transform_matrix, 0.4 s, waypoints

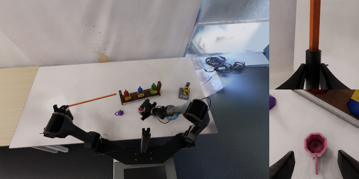R 223 -29 51, 43 47 -77, 74 -68 0, 62. L 250 539 122, 90 5 -44, -43 -10 -90, 20. Camera -183 39 1031, 52 -1 -86, -6 -100 -3
right matrix: 0.523 0.737 0.428 0.223 0.569 -0.676 0.468 -0.029 0.634 -0.002 -0.773 0.051; gripper: 0.062
left matrix: 0.089 -0.430 0.898 0.250 -0.994 -0.100 0.050 0.539 0.068 -0.897 -0.436 0.122; gripper: 0.020

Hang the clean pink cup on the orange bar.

right matrix: 0.509 0.746 0.430 0.237 0.573 -0.666 0.476 -0.013 0.642 0.004 -0.767 0.022
left matrix: 0.090 -0.430 0.898 0.250 -0.994 -0.101 0.051 0.539 0.069 -0.897 -0.437 0.122; gripper: 0.000
